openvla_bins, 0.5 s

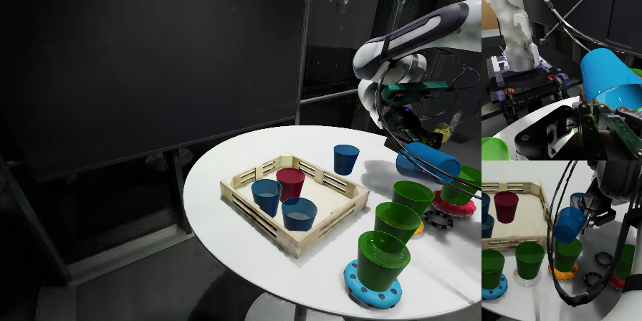R 413 1 524, 1 69 -72, -100 4 3, 6. Camera 448, -4 -87 -49

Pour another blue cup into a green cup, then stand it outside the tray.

107 92 163 195 115 137 0
